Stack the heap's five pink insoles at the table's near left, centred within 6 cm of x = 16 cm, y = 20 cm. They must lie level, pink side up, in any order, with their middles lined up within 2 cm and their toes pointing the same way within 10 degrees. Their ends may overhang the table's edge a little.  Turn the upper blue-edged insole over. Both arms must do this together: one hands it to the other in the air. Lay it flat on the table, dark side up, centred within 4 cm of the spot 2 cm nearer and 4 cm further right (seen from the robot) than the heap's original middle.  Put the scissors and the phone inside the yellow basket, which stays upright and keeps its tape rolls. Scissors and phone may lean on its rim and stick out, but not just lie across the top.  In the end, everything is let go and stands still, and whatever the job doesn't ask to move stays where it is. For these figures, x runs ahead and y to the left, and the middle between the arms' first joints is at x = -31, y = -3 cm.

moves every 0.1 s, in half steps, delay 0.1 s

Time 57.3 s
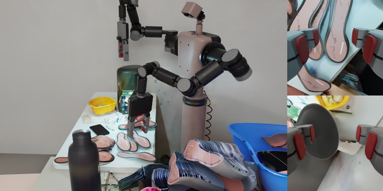C520 R463623797500600500466500594106e486569819 L491705652491598518584498554087e554617610

hold
hold
hold
hold
hold
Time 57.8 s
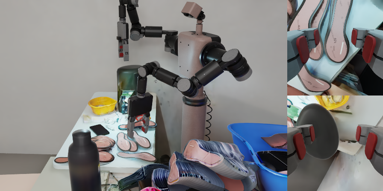C520 R463623797500600500466500594106e486569819 L491705652491598518584498554085e554617610

hold
hold
hold
hold
hold
